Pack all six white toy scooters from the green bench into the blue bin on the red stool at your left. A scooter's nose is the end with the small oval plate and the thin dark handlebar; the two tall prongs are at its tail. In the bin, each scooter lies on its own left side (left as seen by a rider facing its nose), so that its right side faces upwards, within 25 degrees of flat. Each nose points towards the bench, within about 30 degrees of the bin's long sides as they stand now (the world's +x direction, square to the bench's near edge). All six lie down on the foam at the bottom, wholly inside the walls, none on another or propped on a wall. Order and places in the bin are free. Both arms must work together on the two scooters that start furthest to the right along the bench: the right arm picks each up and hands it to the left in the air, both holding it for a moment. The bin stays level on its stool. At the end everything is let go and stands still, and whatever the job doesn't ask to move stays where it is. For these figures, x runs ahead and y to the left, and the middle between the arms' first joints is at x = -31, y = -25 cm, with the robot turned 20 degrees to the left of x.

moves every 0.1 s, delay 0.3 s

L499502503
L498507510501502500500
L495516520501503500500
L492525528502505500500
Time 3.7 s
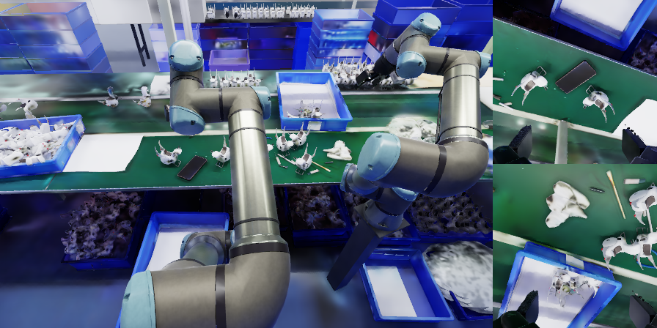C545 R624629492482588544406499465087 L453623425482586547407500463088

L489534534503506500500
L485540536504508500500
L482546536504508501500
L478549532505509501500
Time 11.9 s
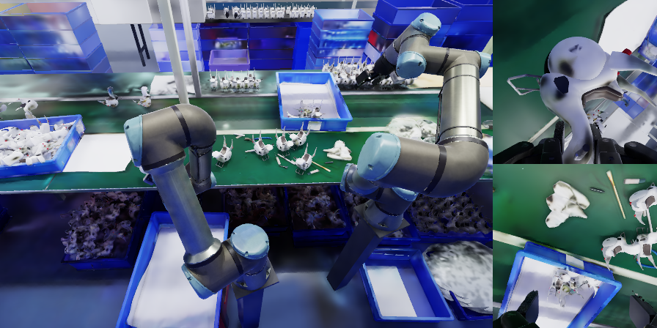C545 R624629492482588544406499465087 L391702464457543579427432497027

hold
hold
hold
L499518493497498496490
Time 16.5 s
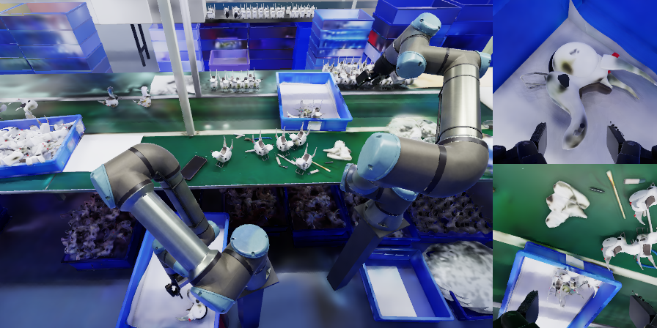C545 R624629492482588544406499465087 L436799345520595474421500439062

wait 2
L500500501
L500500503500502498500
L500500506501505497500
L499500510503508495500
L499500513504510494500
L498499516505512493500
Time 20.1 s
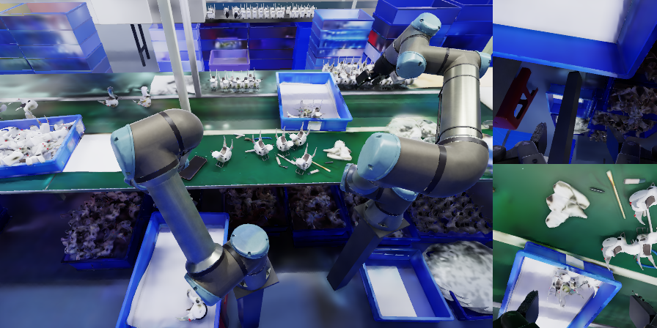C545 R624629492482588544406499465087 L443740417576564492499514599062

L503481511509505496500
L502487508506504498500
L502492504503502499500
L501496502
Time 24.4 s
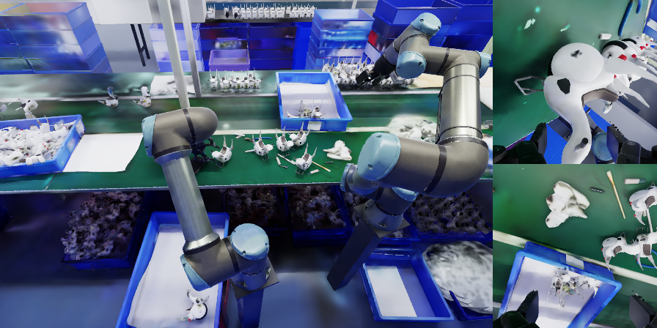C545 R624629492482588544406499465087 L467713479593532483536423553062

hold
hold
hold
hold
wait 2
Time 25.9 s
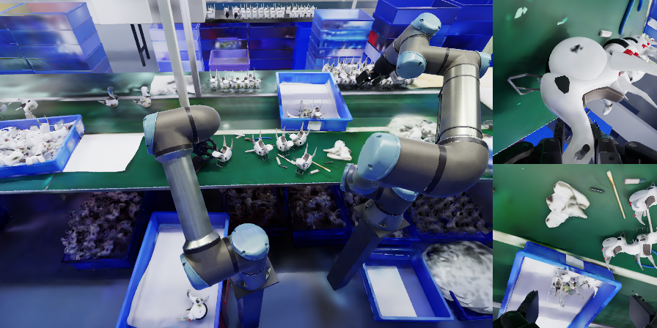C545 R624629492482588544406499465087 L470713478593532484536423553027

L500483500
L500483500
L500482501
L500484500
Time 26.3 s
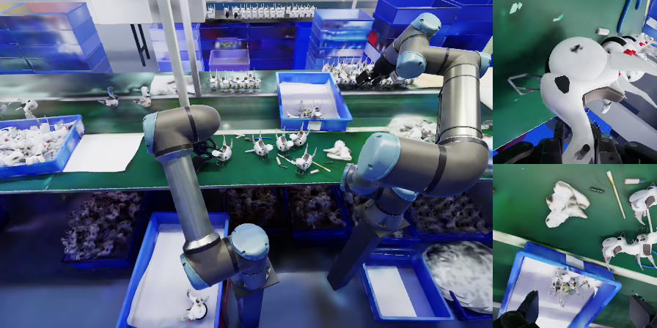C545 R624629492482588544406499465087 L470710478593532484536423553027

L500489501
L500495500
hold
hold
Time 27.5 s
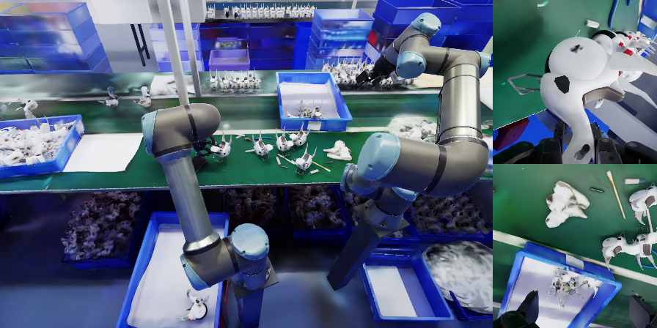C545 R624629492482588544406499465087 L469703477593532484535425556027

L478492459479486505490
L479492455478484505490
L480493452476484505490
L482493450476483505490
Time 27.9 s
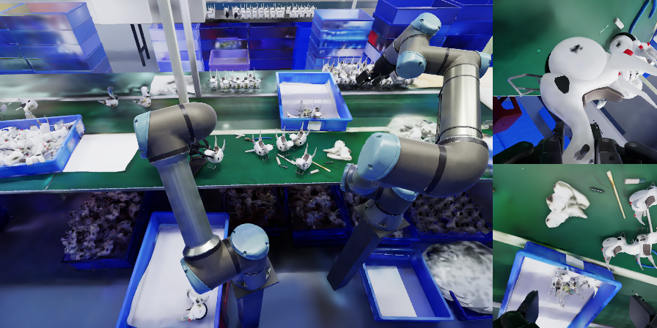C545 R624629492482588544406499465087 L462701466593535490531441574027

L485495450475483504490
L488496451476483504490
L491497454477484503490
L493498457480485503490
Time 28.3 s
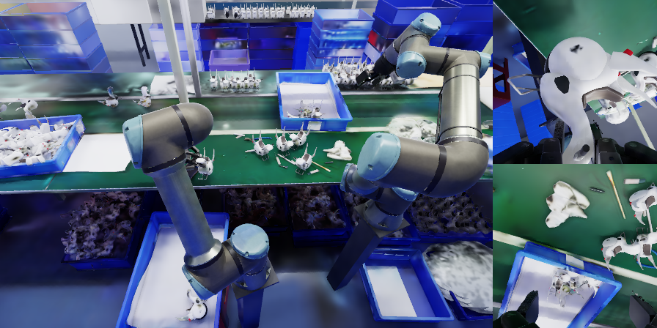C545 R624629492482588544406499465087 L454698448592540498516468593027

L496499462483486502490
L498500469486488501490
L499500477489491500490
L500501486493495500490
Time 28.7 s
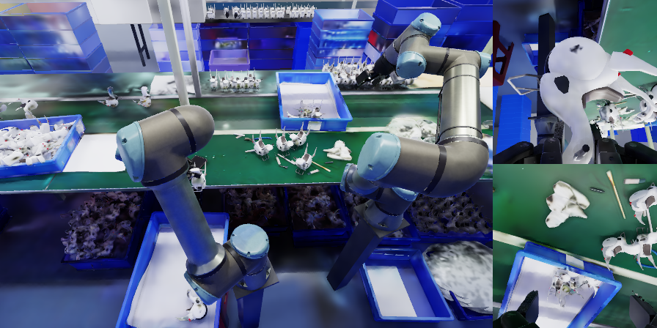C545 R624629492482588544406499465087 L451697431590544505497496600027

L500501493497498500490
L500500498
hold
hold
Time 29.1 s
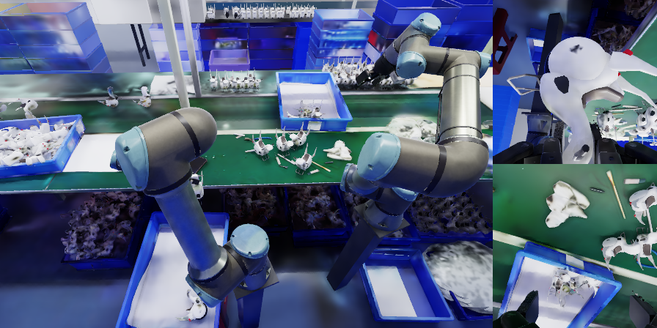C545 R624629492482588544406499465087 L451697424589545508487508599027

hold
L499502500499500500490
L497507498497499501490
L493515495494498502490
L490523491491497503490
L486531488488496504490
L483538485486494505490
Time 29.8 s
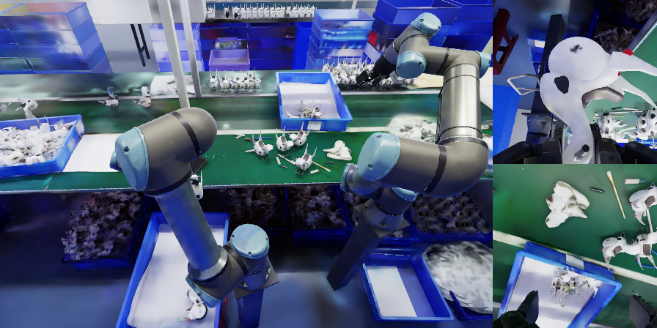C545 R624629492482588544406499465087 L450698423588546508486510599027

L480544482484492506490
L478549479482491507490
L476553476479490508490
L474557473478488509490
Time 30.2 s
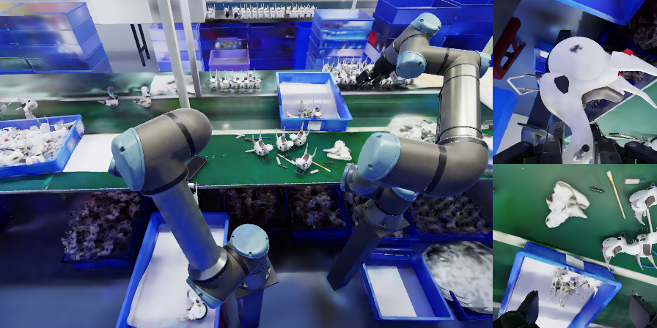C545 R624629492482588544406499465087 L444709419585553506479523595027

L473559470477486510490
L472562467476485511490
L472562464475483511490
L472563462475481512490
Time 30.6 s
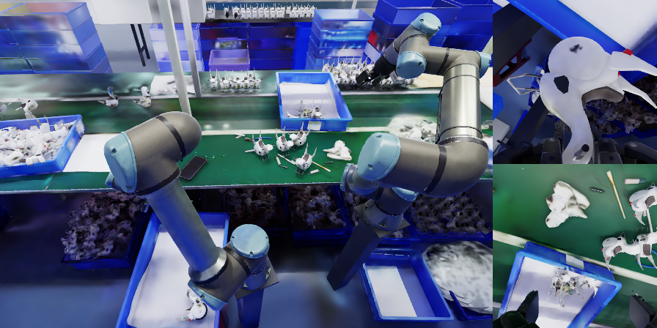C545 R624629492482588544406499465087 L435729410578563502463543582027

L472562459476480513490
L473561458476479514490
L474559456476477514490
L476556455477476515490
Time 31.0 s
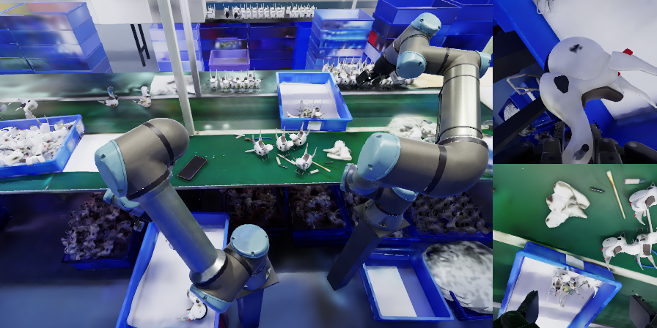C545 R624629492482588544406499465087 L424751397567574497439557556027

L477553454478476515490
L479549453479476515490
L481546454480475515490
L484541455482476515490
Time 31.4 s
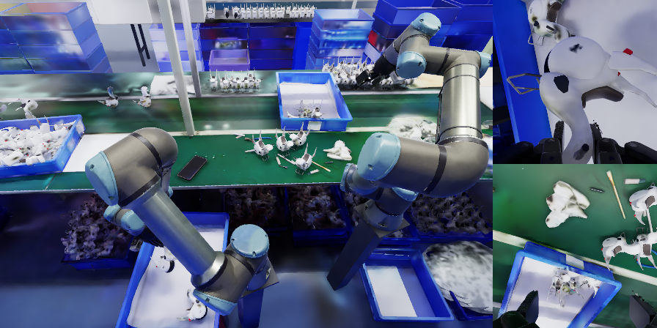C545 R624629492482588544406499465087 L414772381553584491418554518027

L487537457484476514490
L489532459485477514490
L491528462487479513490
L493524465488481512490
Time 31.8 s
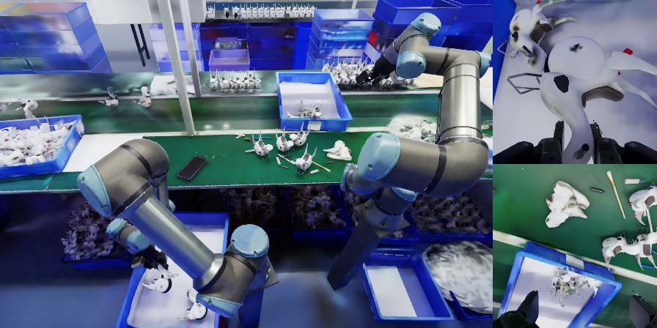C545 R624629492482588544406499465087 L406788365540590484409536479027

L495520469490483510490
L497516474491485509490
L498512479493488508490
L499509484495491506490
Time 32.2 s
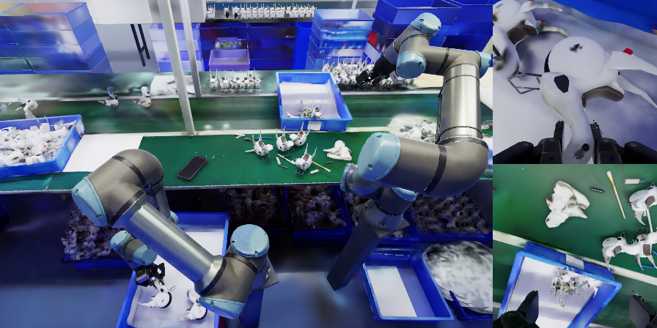C545 R624629492482588544406499465087 L402798351529593478414515451027

L500506490498495503490
L501503495
L502502498
L502501500
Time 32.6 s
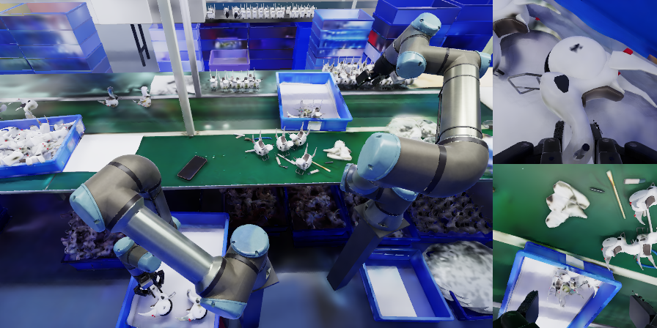C545 R624629492482588544406499465087 L401802345523594475421503438027

L502501500
L502501500
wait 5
L499506500
L499517500499500500490
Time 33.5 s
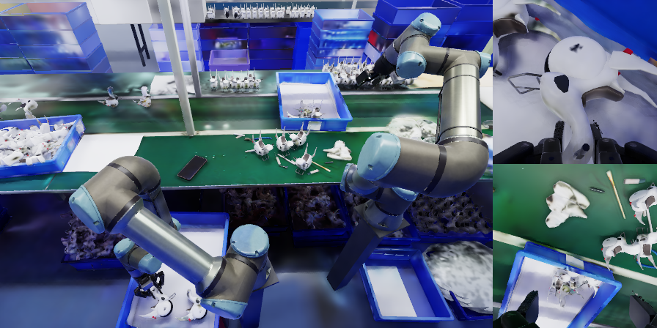C545 R624629492482588544406499465087 L401803344523594475422502438027

L499521500
L499513500
L499503500
hold
hold
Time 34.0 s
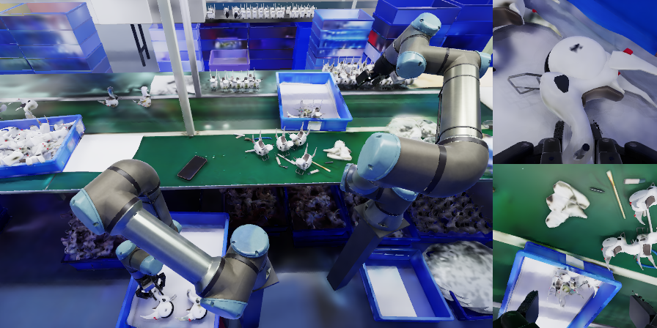C545 R624629492482588544406499465087 L401808344523594474422502438027

hold
L499500500499500500535
L499499500499500500535
L499499500500500500535
L500499500500500500525
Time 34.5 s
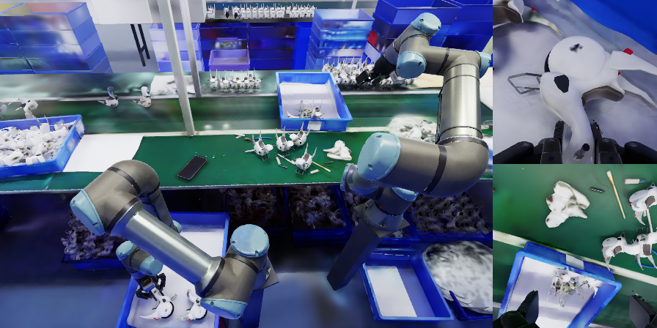C545 R624629492482588544406499465087 L401808344523594474422502438027

L499495502500500500511
L497489503
L496485504
L496484504
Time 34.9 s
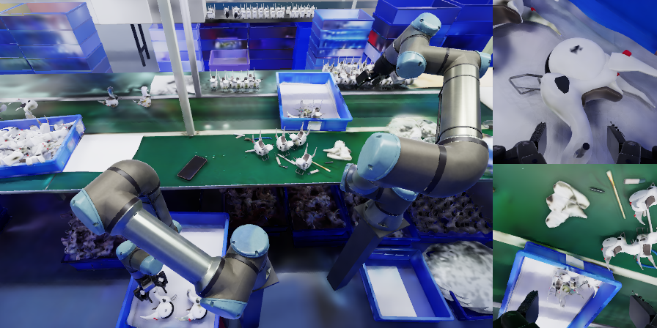C545 R624629492482588544406499465087 L401808344523594473422502438062

L496485505
L496484505
L497487504
L499492503
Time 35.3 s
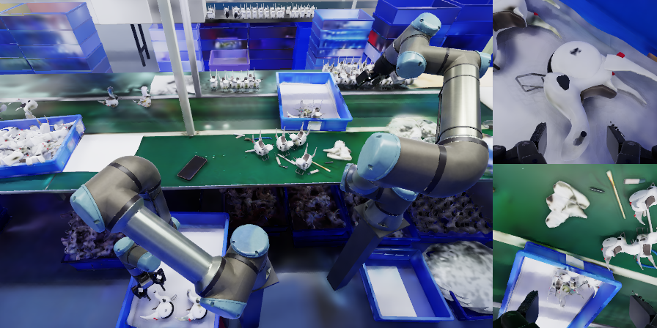C545 R624629492482588544406499465087 L399803345523593473422502438062

L500497501
hold
hold
hold
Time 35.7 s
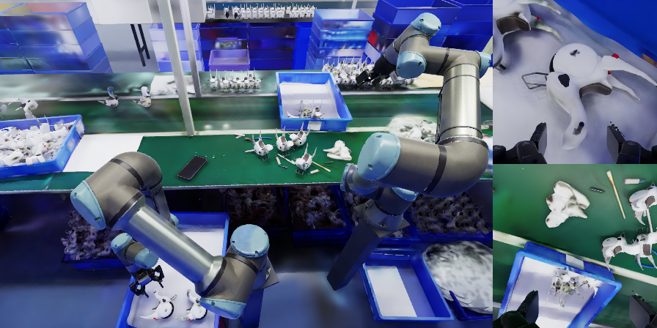C545 R624629492482588544406499465087 L398799346523593473422501438062

hold
L499496509502502501500
L498485533506506504500
L500469568512513508500
L508451600519520512500
L524436622525527514500
L545422632530531514500
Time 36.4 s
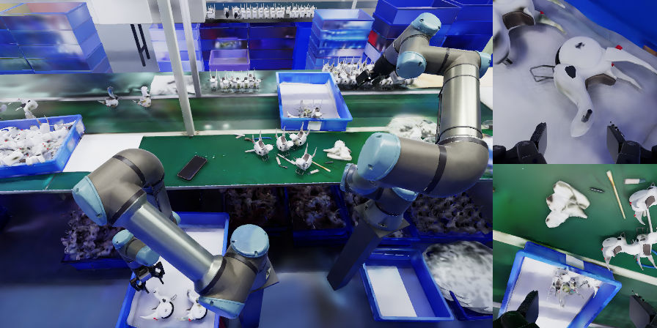C545 R624629492482588544406499465087 L398796354519595477419502441062

L536448586519521508500
L551442581521523507500
L572431582525528507500
L565439570522524506500
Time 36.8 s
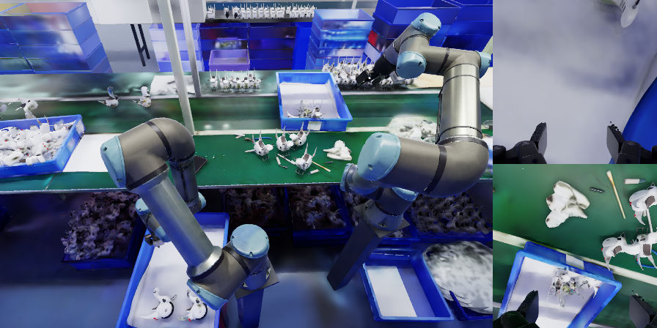C545 R624629492482588544406499465087 L408772396500600504404501471062

L569442553521523504500
L578439544522525503500
L601423546527532503500
L580441525520524501500
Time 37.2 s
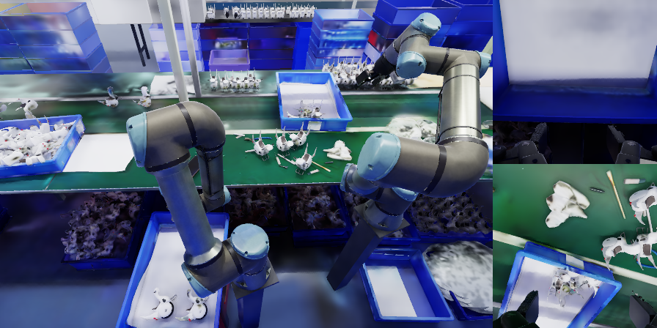C545 R624629492482588544406499465087 L430751422498595532400498500062

L551463511512515500500
L522484504505507500500
L505496501
hold
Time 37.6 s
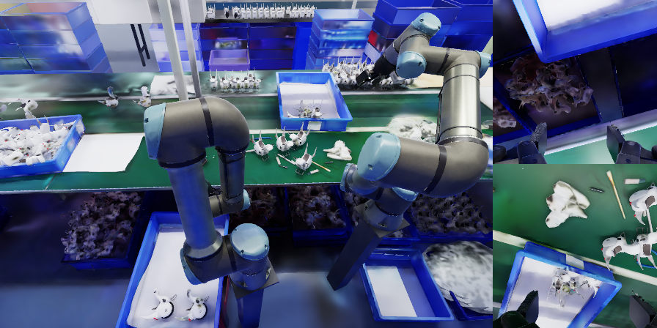C545 R624629492482588544406499465087 L460728434510583555405491531062

hold
hold
L502499505502501501500
L509495519505506503500
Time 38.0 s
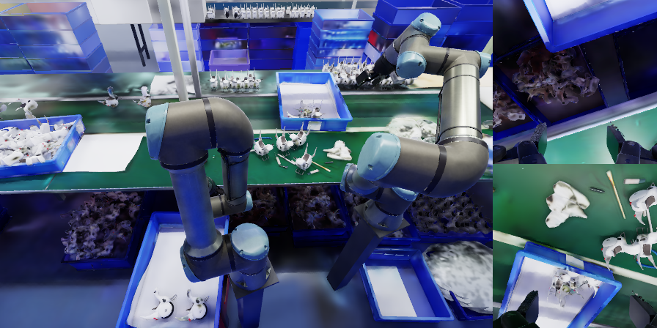C545 R624629492482588544406499465087 L464725435513581557407490535062

L519490537511513506500
L531484554516520510500
L544480563520524512500
L557477567523527513500
L566477563526527513500
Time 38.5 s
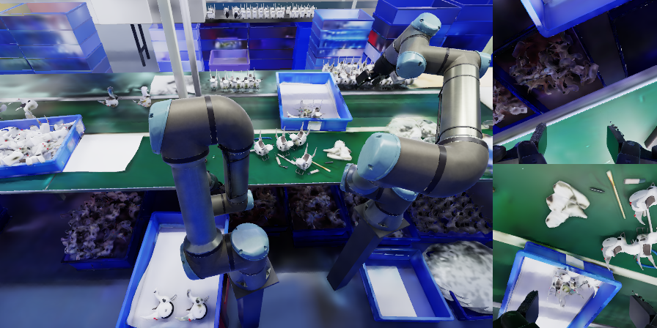C545 R624629492482588544406499465087 L468723444515576563411482543062

L574477555527527513500
L577479544527525512500
L574481533525523511500
L565485521522519508500
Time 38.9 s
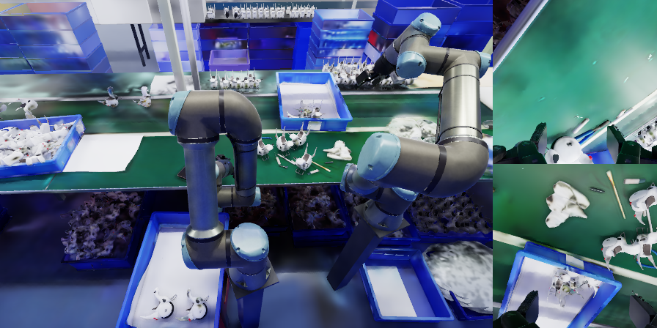C545 R624629492482588544406499465087 L489714467528558577434453559062

L551489512518515506500
L533494505511509503500
L515498502505504502500
L504500500
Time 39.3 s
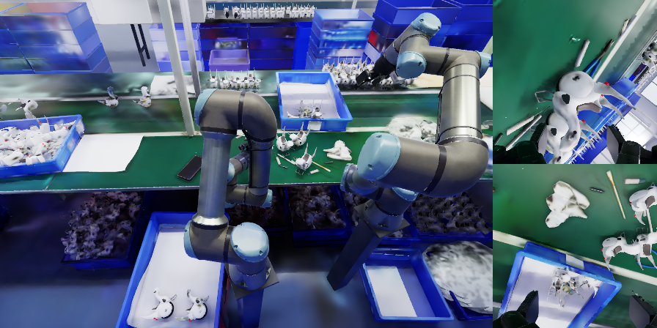C545 R624629492482588544406499465087 L515707478544537582458428555062

hold
hold
hold
L509508519
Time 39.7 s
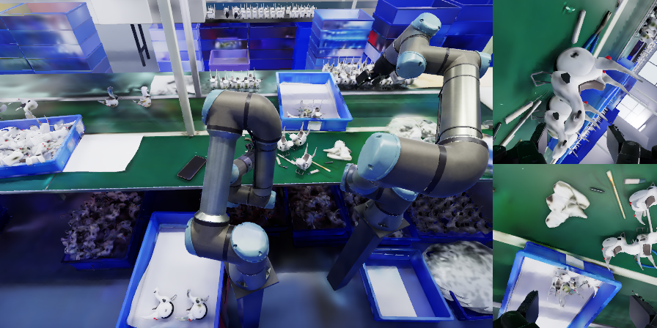C545 R624629492482588544406499465087 L521706479548532582462423552062

L527520551
L535524563500499500500
L524515540
L507505512
hold
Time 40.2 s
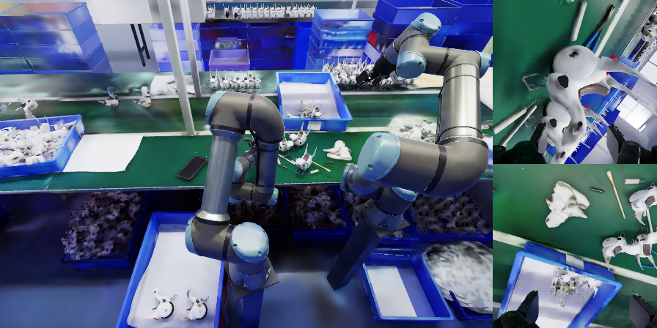C545 R624629492482588544406499465087 L527710489548532582463423552062

hold
hold
L500500500500500500460
L500500500500500500460
L500500500500500500460
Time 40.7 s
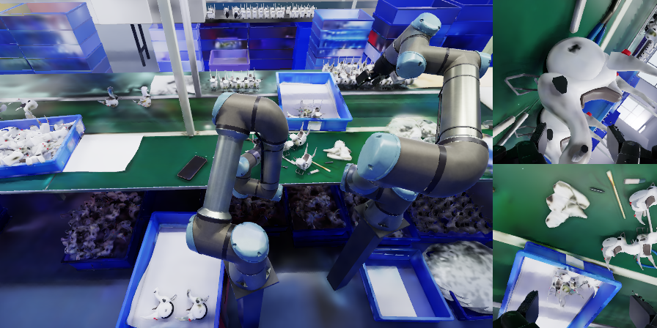C545 R624629492482588544406499465087 L531713496547532582462423552062

L500500500500500500460
L500500500500500500473
L500500500500500500473
L500494500500500500473
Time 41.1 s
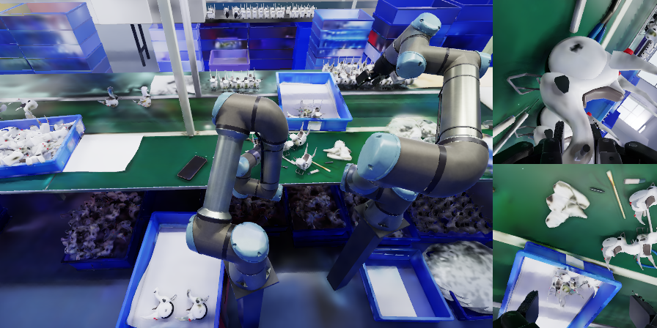C545 R624629492482588544406499465087 L531713496547532582462423552027

L500488500
L500482500
L500482500
L500482500
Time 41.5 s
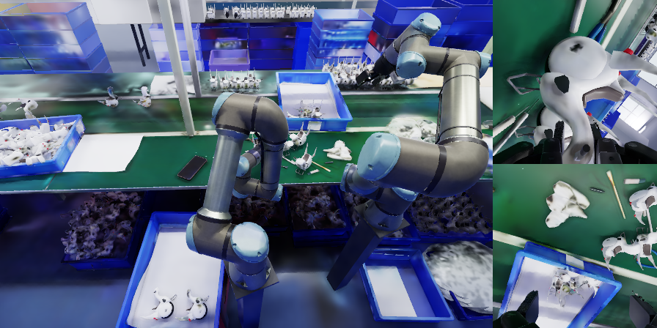C545 R624629492482588544406499465087 L531712496547532582462423552027

L500483500
L500489500
L500495500
hold
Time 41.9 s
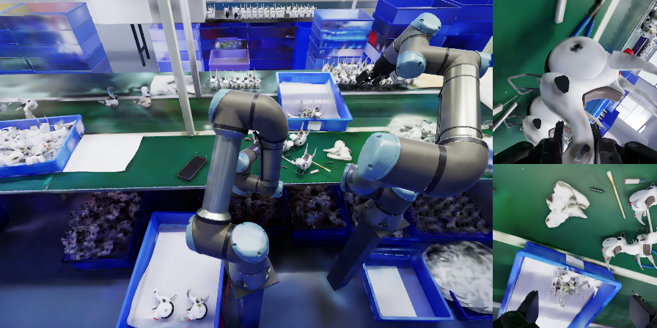C545 R624629492482588544406499465087 L531706496547532582462423552027

hold
L489498499499498500490
L461495497497492499490
L422491491494484498490
L386489479491475497490
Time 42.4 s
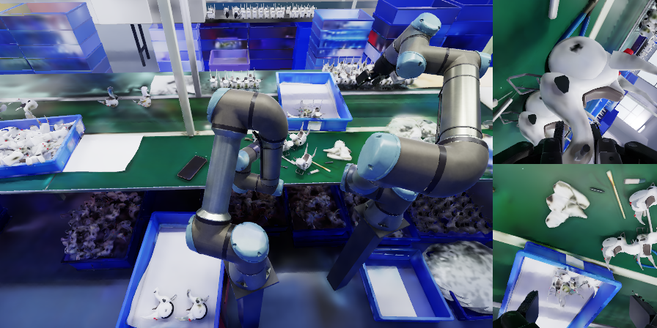C545 R624629492482588544406499465087 L530704496547532582462423552027

L363488461489469496490
L353490440488465495490
L406494456492478497490
L412496444493477496490
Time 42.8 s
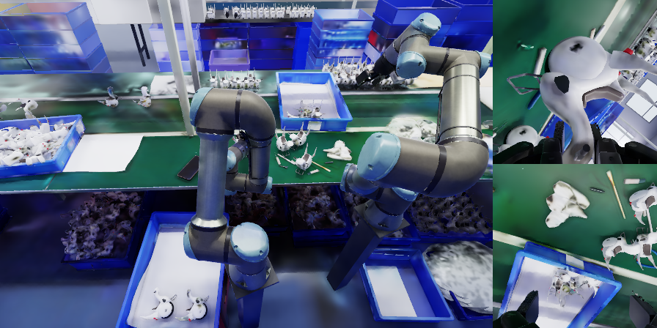C545 R624629492482588544406499465087 L500701491529539588449429548027

L409498427492474495490
L421498435493477495490
L438500436494480495490
L446503432495480495490
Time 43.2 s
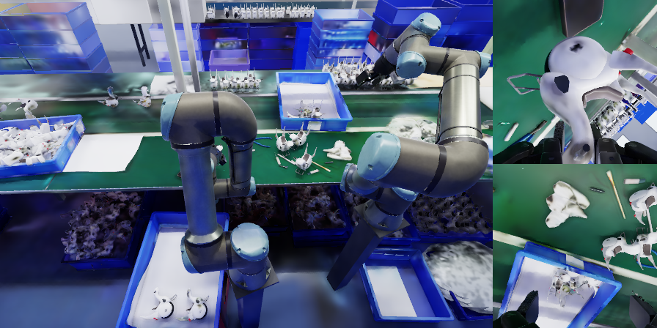C545 R624629492482588544406499465087 L460699471501548587431437536027

L441503418494476495490
L467503448496485497490
L486501477498493499490
L497500495
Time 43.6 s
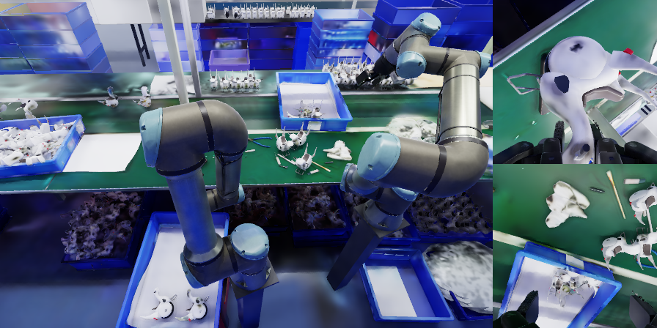C545 R624629492482588544406499465087 L434699445480556580419444518027

hold
hold
hold
L498508500499499497490
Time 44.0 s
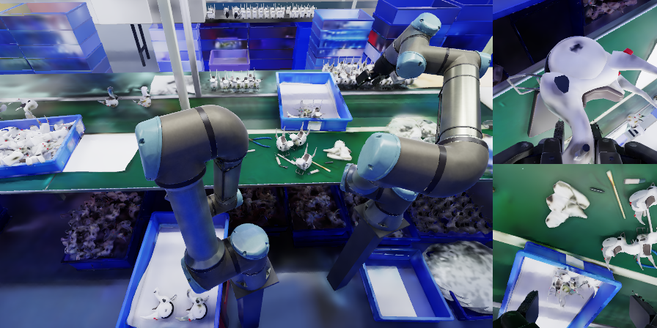C545 R624629492482588544406499465087 L428700435473559576416446512027

L494531498493495491490
L489564494486489483490
L487595486478482476490
L488619472473476470490
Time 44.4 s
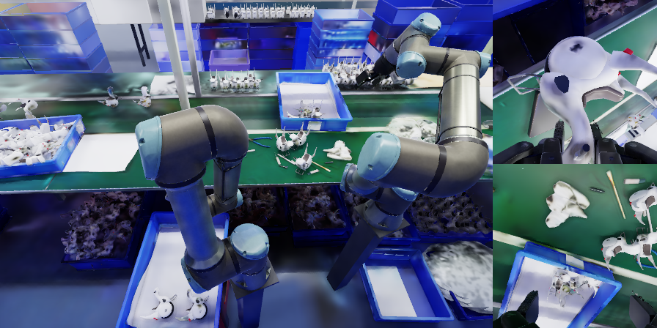C545 R624629492482588544406499465087 L428702435473560575415448511027

L495633456468471468490
L504637439465467468490
L515632425463466471490
L524619416463466474490
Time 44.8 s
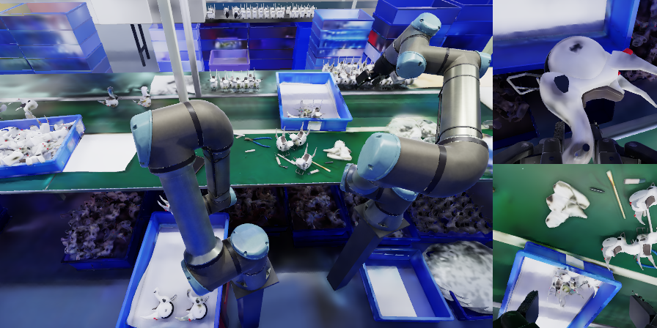C545 R624629492482588544406499465087 L424737428482585549402479500027

L531601414465469479490
L533578422468473484490
L529555436475480488490
L520532459484488493490
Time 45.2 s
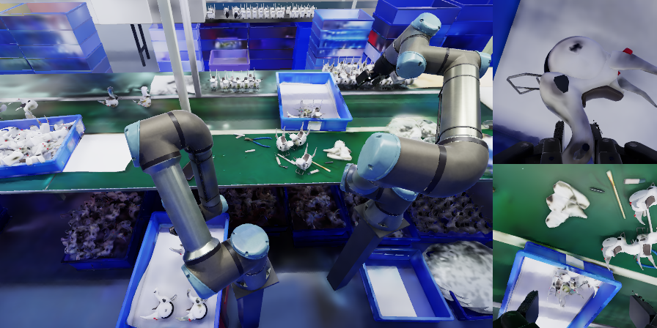C545 R624629492482588544406499465087 L430784401505600500408505461027

L509514481493495497490
L502503496
hold
hold
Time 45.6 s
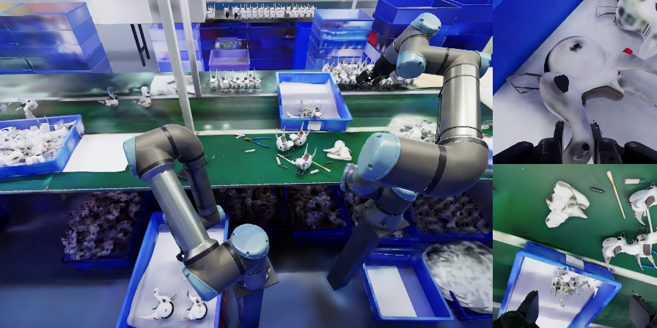C545 R624629492482588544406499465087 L439802380522594475421502439027

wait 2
L500506501
L501516502501499498490
L502520502502499498490
L502513501
L501504500
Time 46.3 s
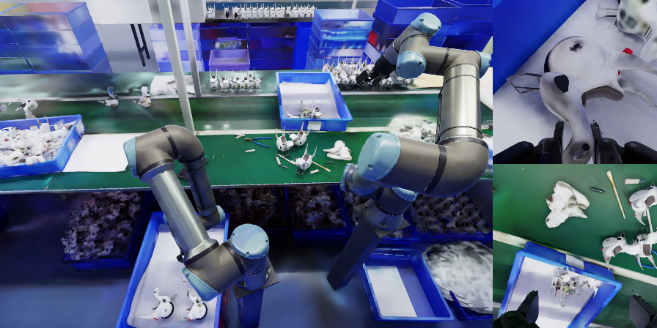C545 R624629492482588544406499465087 L439804380522594474421502439027

hold
hold
hold
L501500499500500499535
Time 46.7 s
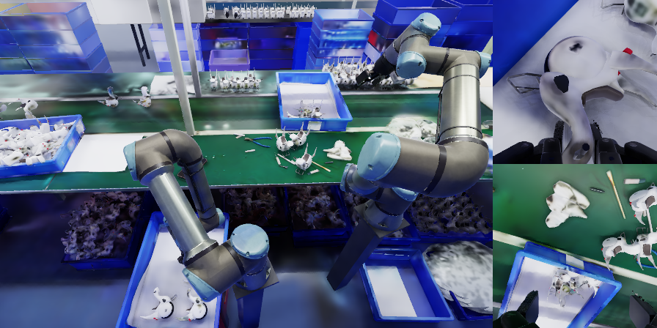C545 R624629492482588544406499465087 L439808381524594476422504438027

L501500499500500499535
L500500499499500500535
L500500500500500500525
L498494502500500500511
L497488503
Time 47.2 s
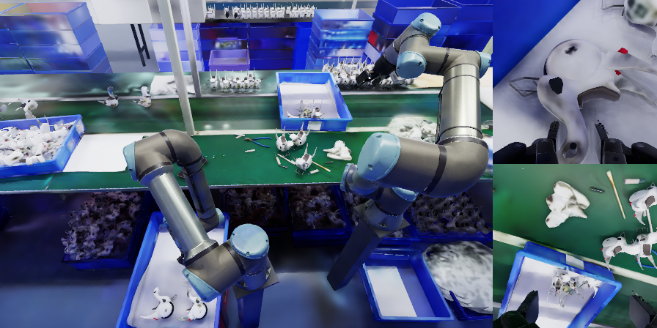C545 R624629492482588544406499465087 L439808380524594476422505438044

L496484504
L496484503
L496484504
L496484503
